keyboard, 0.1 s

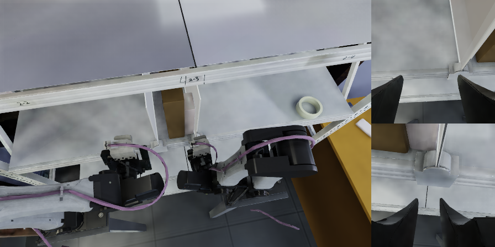R 43 810 279, -21 40 89, 97 -6 25, 29. L -174 665 233, -12 32 94, 99 0 13, 74. Camera 808, 0 90 44, 100 0 0

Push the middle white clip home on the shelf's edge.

R> d6 r7 l1 L> x1
